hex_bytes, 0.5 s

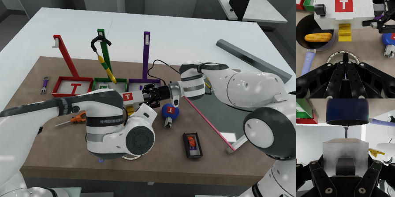R -13 677 467, -96 18 -20, 20 0 -98, 73. L -38 641 315, -11 83 55, 98 1 18, 0. Camera 851, 4 82 57, 100 -5 0

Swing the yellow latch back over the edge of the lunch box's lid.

8008008008008008009F474A7FA9E08018E37FFFFE
